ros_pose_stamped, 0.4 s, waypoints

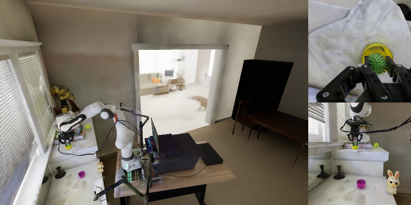R 595 -128 53, 0 -1 -100, 89 45 0, 33. Camera -70 1235 1011, -16 -91 -37, -98 18 0
pose: {position: {x: 0.5948, y: -0.1280, z: 0.0532}, orientation: {x: 0.522, y: 0.853, z: -0.004, w: 0.002}}
gripper: {position: 0.0331}

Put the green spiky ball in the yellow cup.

pose: {position: {x: 0.5969, y: -0.1270, z: 0.0522}, orientation: {x: 0.525, y: 0.851, z: -0.002, w: 0.002}}
gripper: {position: 0.0334}
